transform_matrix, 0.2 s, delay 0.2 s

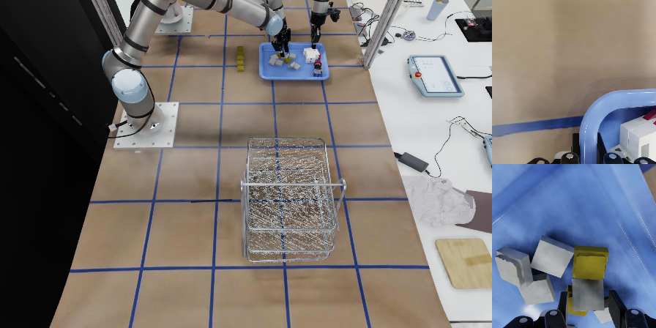R 618 52 38, 29 -22 -93, 57 82 -2, 42. L 775 122 20, -1 -26 -96, -2 -96 26, 16. Camera 430 -1127 988, 0 49 -87, 100 0 -1
right matrix: -0.767 0.574 0.287 0.618 0.529 0.818 -0.224 0.052 -0.364 -0.020 -0.931 0.038; gripper: 0.042
left matrix: 1.000 -0.017 -0.009 0.775 -0.019 -0.965 -0.262 0.122 -0.005 0.262 -0.965 0.020; gripper: 0.016

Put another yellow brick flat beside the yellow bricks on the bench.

right matrix: -0.765 0.576 0.287 0.621 0.530 0.817 -0.226 0.049 -0.365 -0.021 -0.931 0.030; gripper: 0.017
left gripper: 0.000
